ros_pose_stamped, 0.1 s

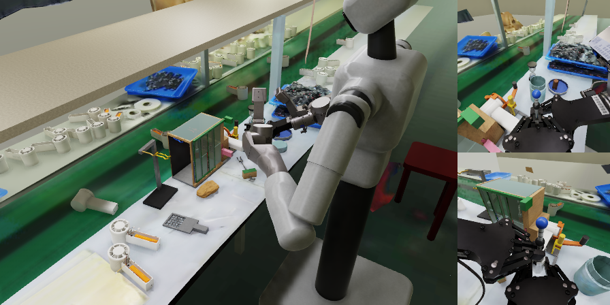R 376 -15 119, 79 44 -42, 49 -87 0, 23. L 376 -12 161, 47 -81 -34, -86 -50 0, 6. Camera -187 1022 825, 46 -69 -56, -84 -55 -1
right_pose: {position: {x: 0.3762, y: -0.0147, z: 0.1186}, orientation: {x: -0.815, y: -0.213, z: -0.522, w: 0.135}}
right_gripper: {position: 0.0228}
left_pose: {position: {x: 0.3760, y: -0.0121, z: 0.1613}, orientation: {x: 0.710, y: -0.408, z: 0.498, w: 0.285}}
left_gripper: {position: 0.0061}

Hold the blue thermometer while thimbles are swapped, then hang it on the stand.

right_pose: {position: {x: 0.3747, y: -0.0128, z: 0.1152}, orientation: {x: -0.819, y: -0.199, z: -0.524, w: 0.125}}
right_gripper: {position: 0.0000}
left_pose: {position: {x: 0.3749, y: -0.0116, z: 0.1611}, orientation: {x: 0.715, y: -0.398, z: 0.503, w: 0.278}}
left_gripper: {position: 0.0000}
